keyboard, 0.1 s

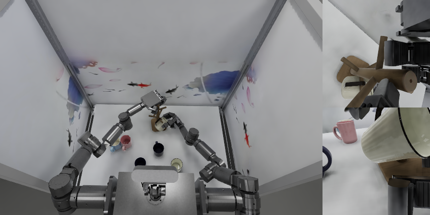R 38 1322 695, -92 34 -20, -10 -69 -71, 102, tips -60 -39 150, -93 -155 147, -68 -175 144, -6 -90 65. L -14 1131 741, 13 99 -1, 46 -5 89, 0, tips -57 95 114, -59 120 117, -22 93 83, -11 105 32. Camera 1418, 1 84 54, 100 -1 0

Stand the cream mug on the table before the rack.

R> a1 r1 x1
